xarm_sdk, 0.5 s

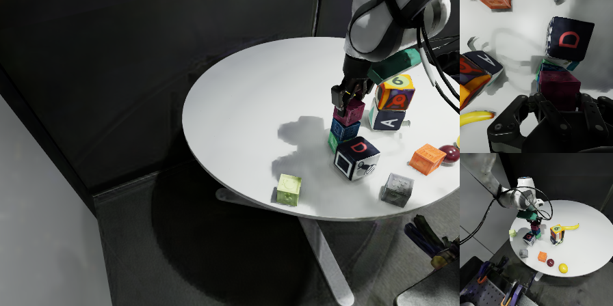R 603 21 142, 0 0 -100, -9 100 0, 49. Camera 142 544 655, 66 -24 -71, -43 -90 -9
arm.set_servo_cartesian([602.9, 21.4, 141.7, -180.0, 0.0, -175.0])
arm.set_gripper_position(470)

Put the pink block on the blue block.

arm.set_servo_cartesian([603.2, 22.3, 134.9, -180.0, -0.4, -175.0])
arm.set_gripper_position(850)
